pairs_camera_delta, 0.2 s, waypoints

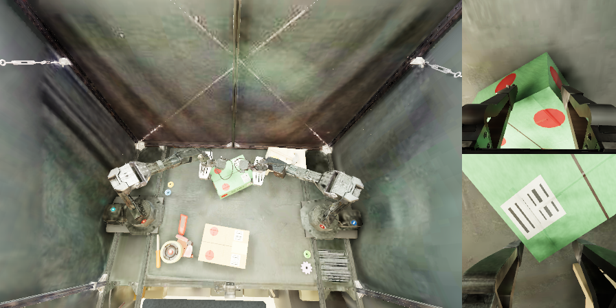R 123 126 1113, -24 39 89, 15 -89 43, 54. L -115 103 1128, 22 48 85, 14 -88 45, 54. Camera 1137, 1 -44 -90

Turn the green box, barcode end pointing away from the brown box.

R: position x=-5 y=-7 z=+9 rotation rx=-1.0 ry=-4.4 rz=-8.9 grip=+1 | L: position x=+1 y=+34 z=-19 rotation rx=+0.6 ry=-3.7 rz=-8.6 grip=+1
